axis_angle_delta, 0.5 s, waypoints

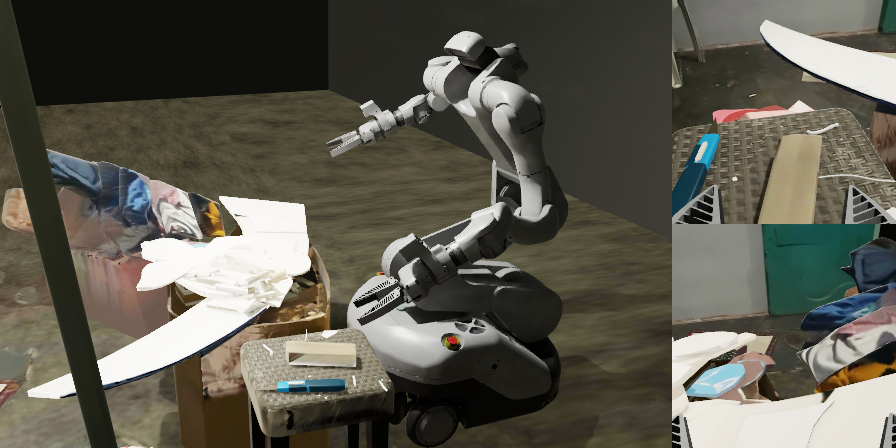R 257 -460 301, 89 -21 -40, -24 -97 -1, 119. L 490 398 132, 82 -22 -53, -26 -97 0, 75. Camera 1025 1686 854, -32 -88 -34, -94 34 0

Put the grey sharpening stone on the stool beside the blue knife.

right position: 0.0 0.0 0.0; rotation: -0.75 -0.12 0.65 0.1; gripper: 11.9
left position: -2.5 0.5 1.2; rotation: -0.34 -0.93 -0.14 1.3; gripper: 7.6
